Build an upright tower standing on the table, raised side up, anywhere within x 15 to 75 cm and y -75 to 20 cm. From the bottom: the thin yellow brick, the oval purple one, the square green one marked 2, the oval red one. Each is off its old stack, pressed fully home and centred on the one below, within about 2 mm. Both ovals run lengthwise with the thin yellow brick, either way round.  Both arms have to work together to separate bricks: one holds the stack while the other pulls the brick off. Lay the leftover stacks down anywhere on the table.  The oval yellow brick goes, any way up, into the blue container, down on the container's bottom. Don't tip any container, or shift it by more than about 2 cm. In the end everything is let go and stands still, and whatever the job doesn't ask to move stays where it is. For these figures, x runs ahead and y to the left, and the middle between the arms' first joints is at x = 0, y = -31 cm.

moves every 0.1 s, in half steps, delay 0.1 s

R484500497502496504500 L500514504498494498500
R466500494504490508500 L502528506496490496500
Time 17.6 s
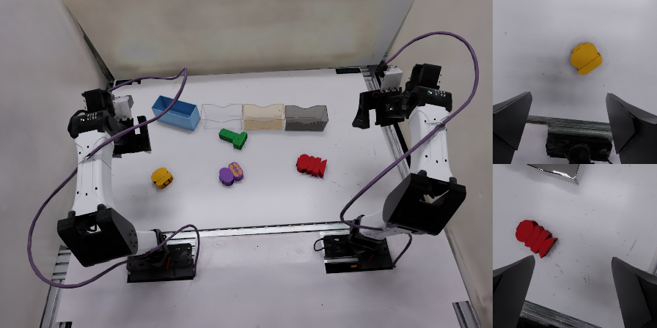C562 R586681380469574560594515529085 L410688358492589545598500517085

R439500489507482514500 L503552512494480492500
R413492485511474521500 L503568524495472490500
R410480489517472521500 L500562530499472490500
R404472493521472525500 L500556538501470490500
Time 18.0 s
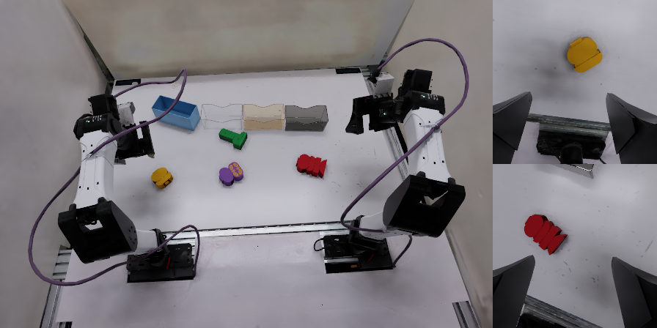C562 R579685377462574556591521535085 L411696357493592538597497525085

R402472495521472527500 L502550542503468490500
R408476495519472527500 L502544542502470492500
R404474493520470529500 L504544540500468492500
R402472493520470529500 L504542538501466490500
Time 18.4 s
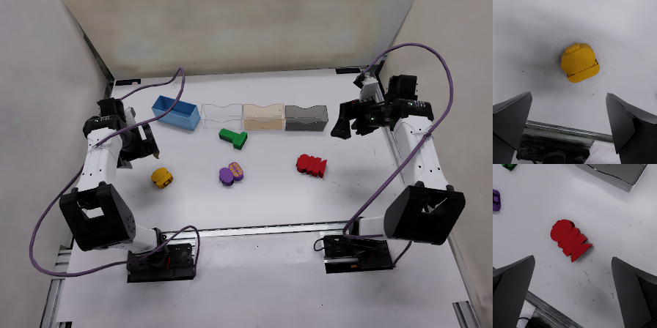C562 R566685374448567554584527547085 L411705360493594533592493538085

R406472493521472527500 L504536536500468492500
R402468493520472529500 L502534532499466490500
R400468492520470531500 L504530530499466490500
R408470493520472529500 L503524526499468490500
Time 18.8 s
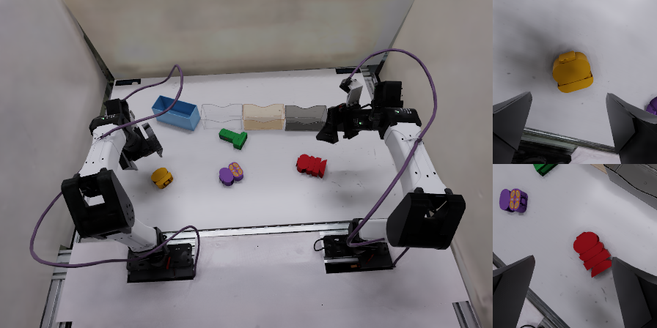C562 R553685372435558549574533558085 L412711363493596529585491551085

R404468491520470529500 L503518524499468490500
R402468491520470531500 L501514524499466490500
R408466491520472529500 L501508524498470492500
R406464489520472531500 L499512522496474494500
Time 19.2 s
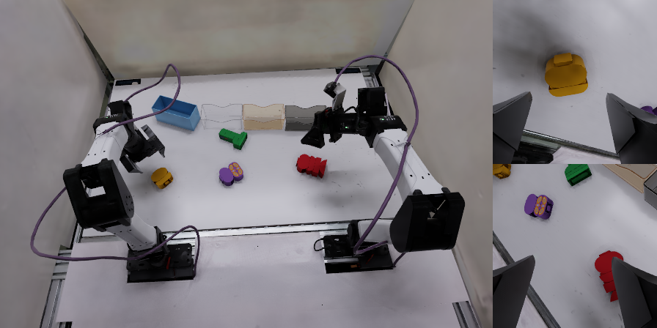C562 R540686370423549541562538569085 L413716364495597523577489563085

R404462489522470531500 L499514520494480494500
R410462489520472531500 L497512518494484496500
R407464487520470531500 L497510518496488498500
R406466489518470531500 L497506516498492498500
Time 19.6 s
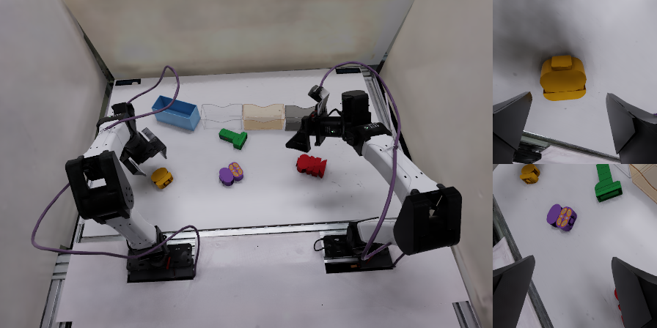C562 R527685367414538534548541578085 L413721364496599516571491570085

R412474489516472529500 L497502516498494500500
R409474487516470529500 L495498516
R407472487518470531500 L495492518
R413468487518472529500 L495486518
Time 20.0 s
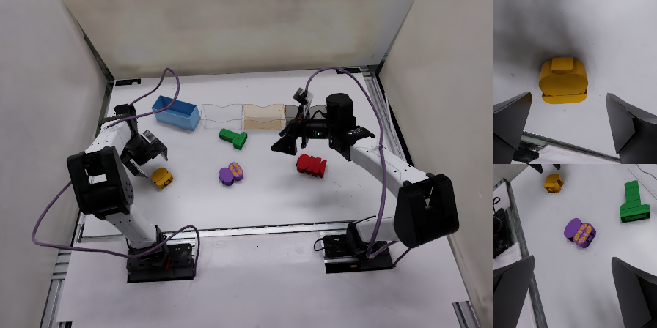C562 R515685365407527523533542584085 L414723363497599513569493572085

R411470483518470531500 L495484518
R411466483520470533500 L495486518
R417468483518472531500 L495486518
R415470479518470531500 L495486518
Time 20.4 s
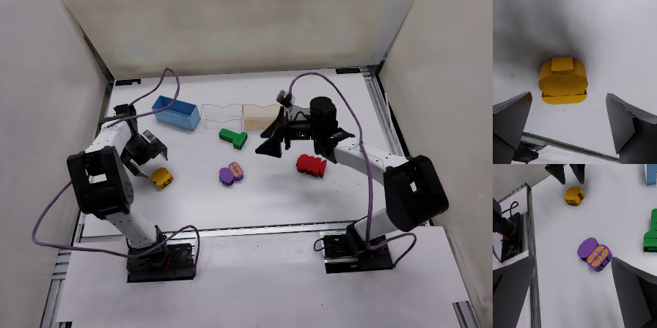C562 R501685363402516512517541589085 L414723363497599513569493572085

R413466477520470531500 L495486518
R419462480520472531500 L495486518
R415458479522470533500 L493486516
R411446483524470535500 L495488514
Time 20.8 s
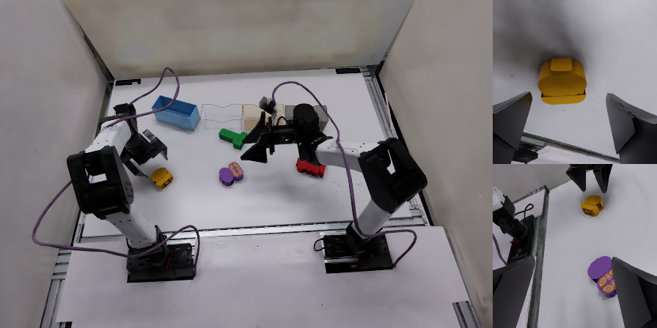C562 R489688360400507499501541591085 L413723364497599514569492572085

R417440485524472535500 L496494506
R423444484522474533500
R435448482520476531500
R443452487520480529500
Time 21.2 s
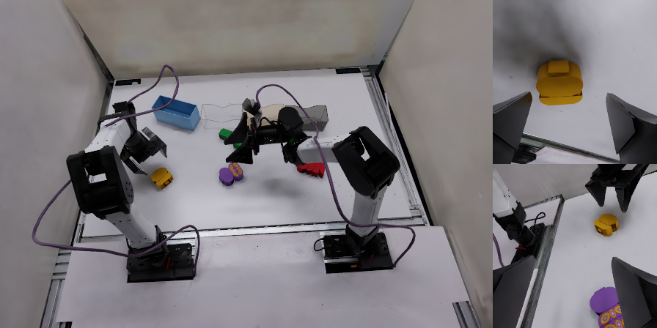C562 R477687358401496486485536592085 L413722366497599515568491572085

R453458485517482525500
R461460486515486521500
R472462490513490517500
R476464493511492517500
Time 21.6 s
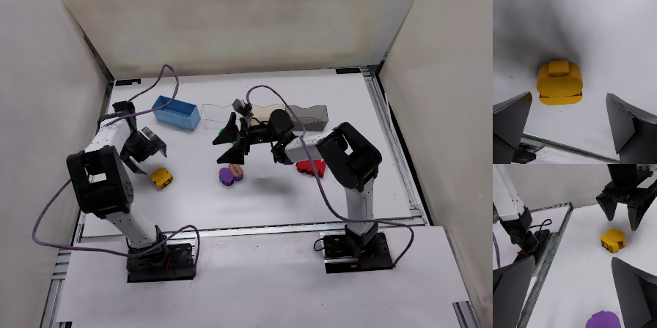C562 R470685356403489478475530592085 L413722366496599515568492573085

R476470493511492515500
R474474493509492513500
R474476491509490513500
R474474491509490513500
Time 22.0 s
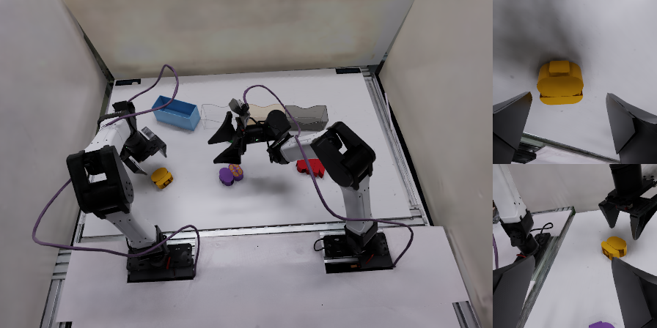C562 R467684356404486475472528592085 L413722366496599514568492573085

R478474493507492512500
R484476493507494510500
R490476493506496508500
R492476496506498508500
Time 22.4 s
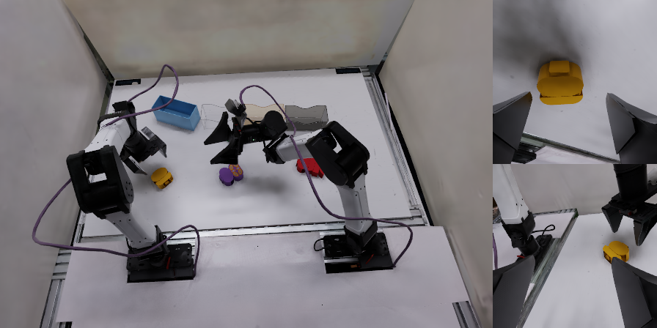C562 R465684355405484472468526591085 L413722366496599515568492573085

R492476498506498508500
R492476498506498508500
R492478498506498508500
R492478498506498508500
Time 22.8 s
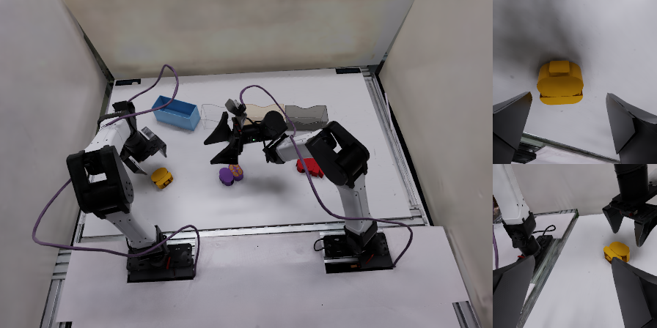C562 R465684355405484472468526591085 L413722366496599515568492573085

R492480498506498506500
R492480498506498506500
R492480498506498506500
R492480498506498506500
R492480498506498506500
R492480498506498506500
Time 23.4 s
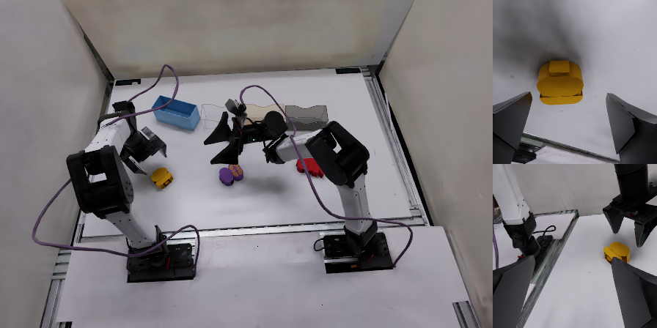C562 R465684355406483471468526591085 L413722366496599515568492573085

R492482498506498506500
R494488498504498504500
R498496498
hold
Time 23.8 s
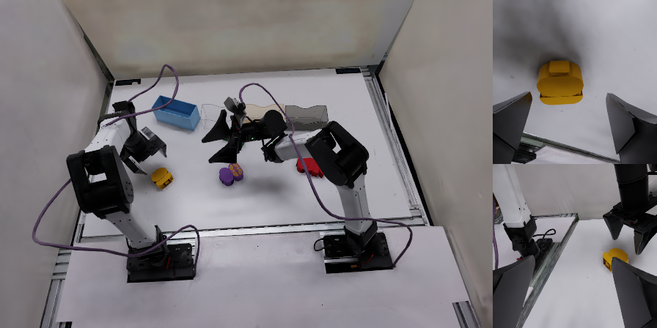C562 R464681355406482470467523591085 L413722366496599515568492573085

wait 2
L500508498498500500500
L500518494496502500500
L501534490490502499500
L501544486486502499500
L501540486488502499500
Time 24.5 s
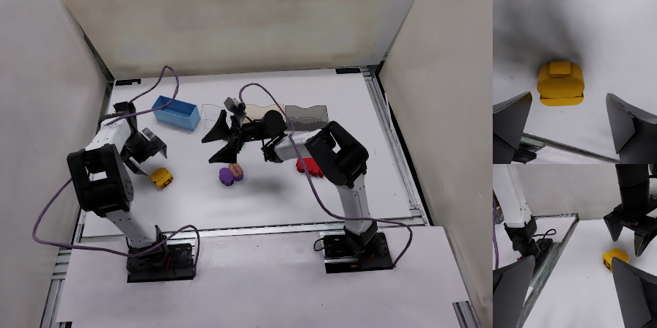C562 R464681355406482470466523591085 L413724365497599512568494573085

L501538486490500499500
L501532486492500500500
L501534486490502499500
L501536482490502499500
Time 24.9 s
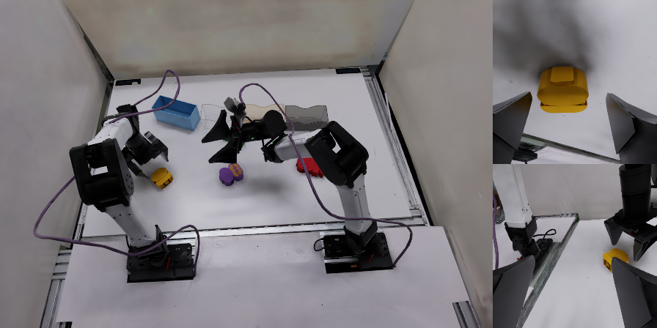C562 R464681355406482470466523591085 L413728364498600507568496573085

L501534482490502499500
L501532482490500499500
L501526482492500500500
L503528480492502500500
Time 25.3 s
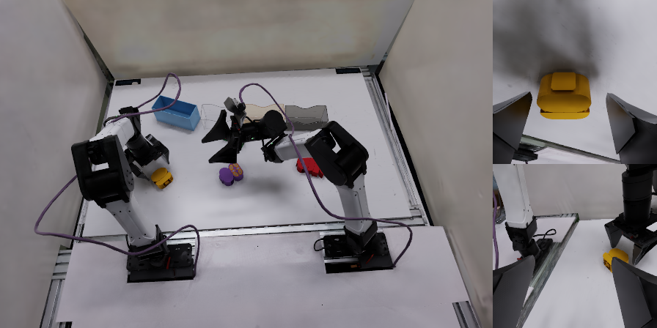C562 R464681355406482470466523591085 L413731364498600503568499573085

L503526482492502500500
L503524482492502500500
L501522480492500500500
L501516482
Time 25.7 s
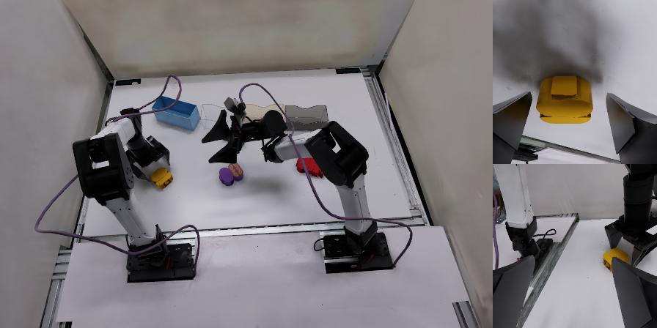C562 R464681355406482470466523591085 L413733363499600501568500573085

L501512484
L503512484
L503512484
L503512484
L501512484
L501512484
L501512484
L503512484
L503512484
L503508486
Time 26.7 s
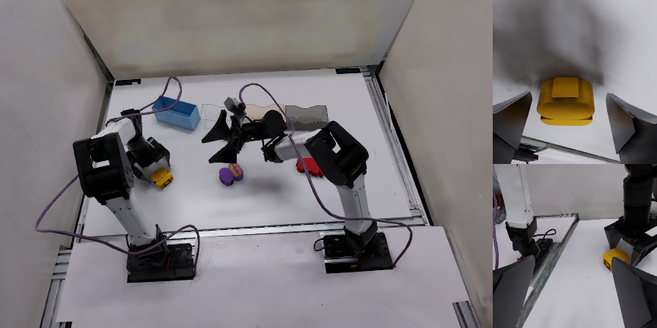C562 R464681355406482470466523591085 L413734363498600500568501573085

L500506492
L500506492
L500506492
L502506492
L502506492
L502504492
L500502494
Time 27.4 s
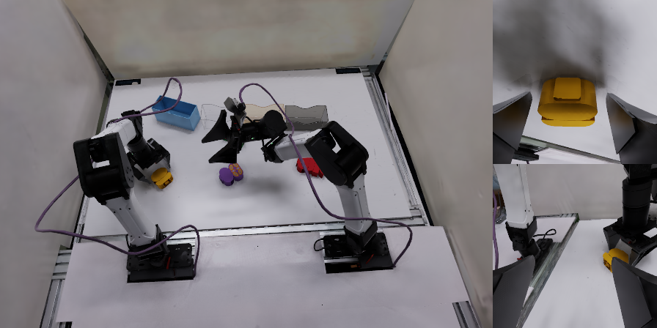C562 R464681355406482470466523591085 L413734362498600500568501573085

L500502494
L500502494
L500502494
L500502494
L500502494
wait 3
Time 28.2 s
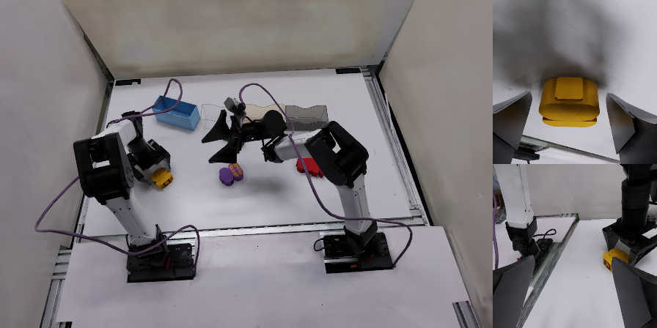C562 R464681355406482470466523591085 L413735361499600499568502573085

hold
hold
L500498502502502500463
L500500502502502500463
L500498502502500500474
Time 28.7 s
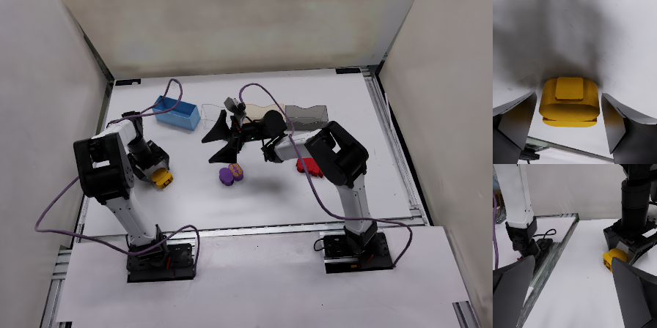C562 R464681355406482470466523591085 L413735361499600499568502573068

L500498502500500500485
L500498502500500500485
L500498502500500500485
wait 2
L500490502
L500480502
L500462502502504500490
L502444502504504498490
L502434506514514497490
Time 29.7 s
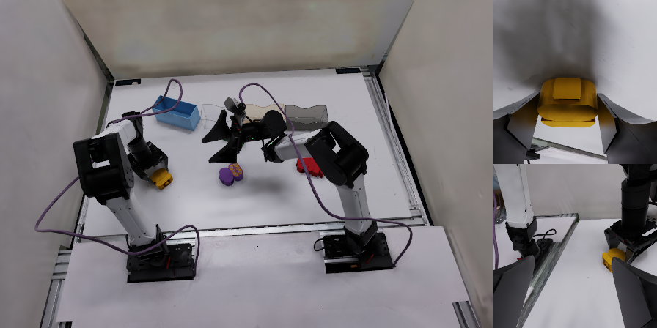C562 R464681355406482470466523591085 L413734360499600498568502573063

L503430510526524493490
L507436510535534490490
L514446507535540486490
L518460499535542482490
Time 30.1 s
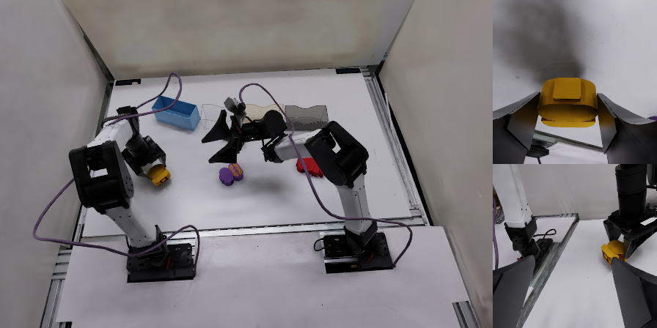C562 R464681355406482470466523591085 L414726361499600508575495566063

L520466501537544482490
L524464505539546482490
L526458509543548482490
L529454514545548482490
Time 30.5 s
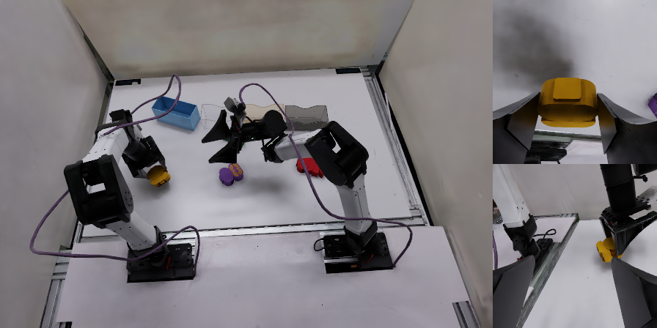C562 R464681355406482470466523591085 L416722359508598520586483549063

L531452512545548480490
L536450510545548480490
L540450508545548480490
L542448506545548480490
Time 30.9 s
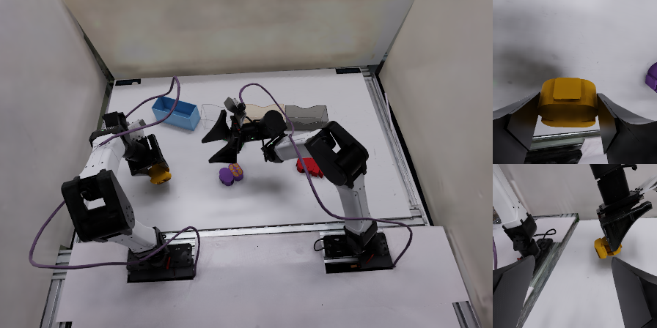C562 R464681355406482470466523591085 L420716358520592533592470527063

L546446505545548480490
L546442507545548478490
L548442503545548478490
L550440501545550478490
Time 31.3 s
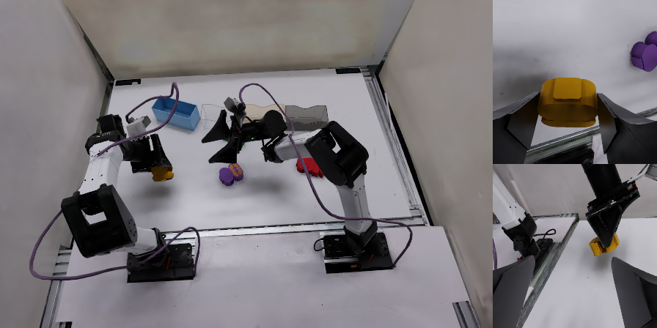C562 R464681355406482470466523591085 L425709358534584543592462502063

L554438495545550478490
L557436491543550478490
L559434487541550476490
L559434485541550476490
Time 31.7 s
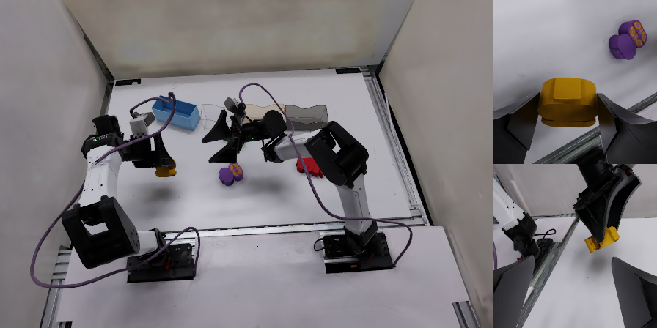C562 R464681355406482470466523591085 L431702358548573549588459475063

L557430485541550476490
L557422487543550476490
L557414489545550474490
L554404493547548475490
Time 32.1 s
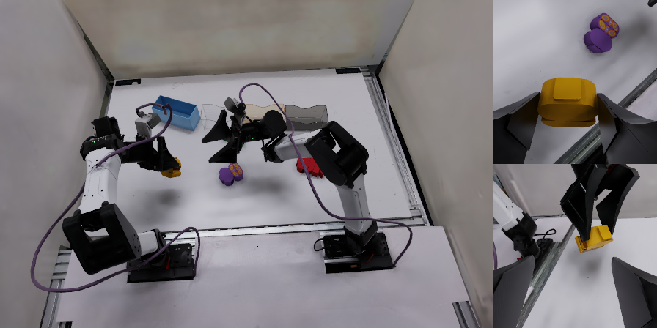C562 R464681355406482470466523591085 L437697355563563546577458452063

L554398493549548475490
L555396491549550475490
L557396489549550475490
L557398487548550473490
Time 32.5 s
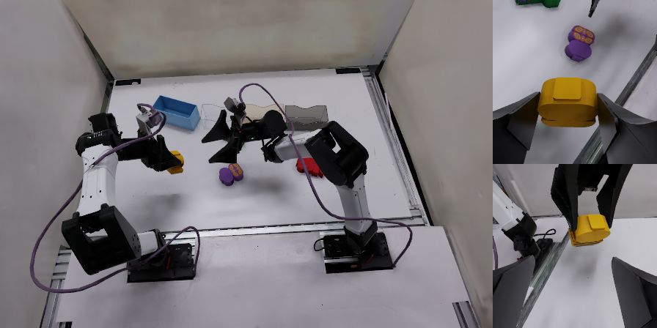C562 R464681355406482470466523591085 L442687354575551543563465431063

L555402485544550472490
L551414485537544474490
L545422486531536476490
L535440488521524477490
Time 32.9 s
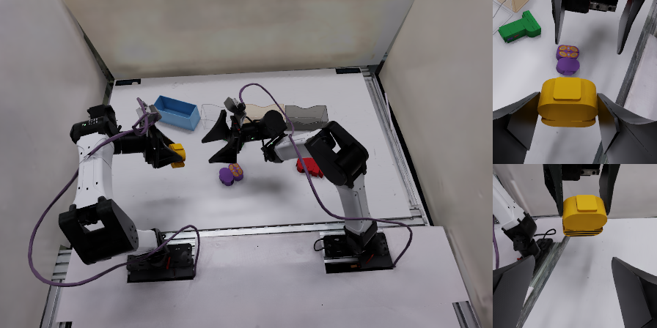C562 R464681355406482470466523591085 L447678353585540534546475415063

L529450492515516479490
L522460495511510481490
L520462499509506482490
L518462501509504482490
